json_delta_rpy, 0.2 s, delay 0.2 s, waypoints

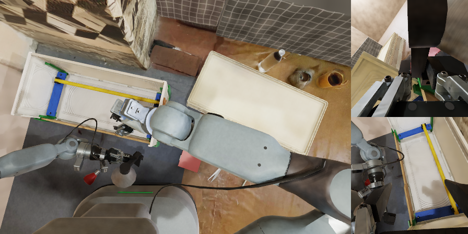R 367 8 456, 14 64 -76, 91 -38 -15, 81. L 186 10 216, -19 -97 -18, -62 26 -74, 20. Camera 303 -199 1137, 9 2 -100, 0 -100 -2

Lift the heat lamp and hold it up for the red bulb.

{"right": {"position": {"x": -30.0, "y": 10.1, "z": -20.0}, "rotation": {"roll": -3.1, "pitch": -3.5, "yaw": 16.6}}, "left": {"position": {"x": 10.0, "y": 10.0, "z": 35.0}, "rotation": {"roll": -4.7, "pitch": -13.2, "yaw": -8.6}, "grip": 0.00}}
